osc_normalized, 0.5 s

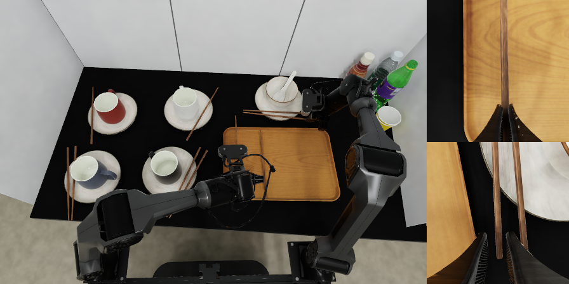R 450 -346 61, 17 23 -96, 98 -13 15, 16. L 229 -87 63, 37 -7 -93, -1 -100 8, 5. Camera -25 -16 832, 44 0 -90, 0 -100 0

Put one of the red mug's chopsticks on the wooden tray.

[-0.002, 0.000, -0.015, 0.004, 0.005, -0.002, 0.69, -0.077, -0.098, -0.123, -0.027, 0.007, -0.014, 1.00]
